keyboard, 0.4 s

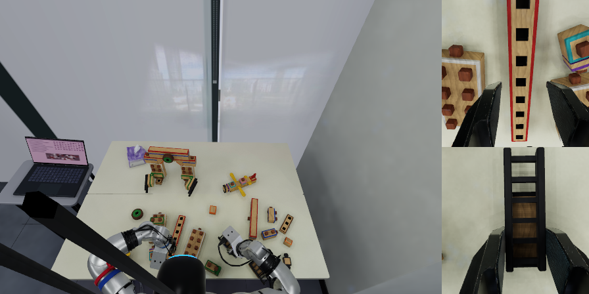R 69 966 311, -32 88 35, 73 0 68, 31. L -190 915 284, 0 100 3, -98 0 18, 41. Camera 1000, 2 73 68, 100 -2 0

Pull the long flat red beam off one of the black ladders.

R> a1 f8 x31
